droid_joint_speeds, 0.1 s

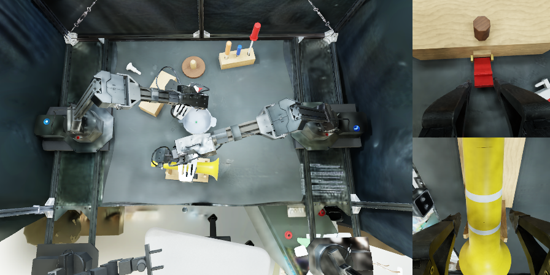R joints 14 42 -38 11 90 20, -173 27 97, -16 -13 -98, 98 -11 -15, 59. L joints 6 38 -4 20 91 -152, 112 113 22, 30 57 -77, 88 -47 -1, 27. Camera -266 -8 1058, 21 -1 -98, -1 -100 1

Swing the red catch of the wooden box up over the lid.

[0.00, -0.01, 0.02, 0.00, -0.02, 0.00, 0.02, -0.01, 0.01, -0.01, 0.00, 0.02, 0.00, 1.00]
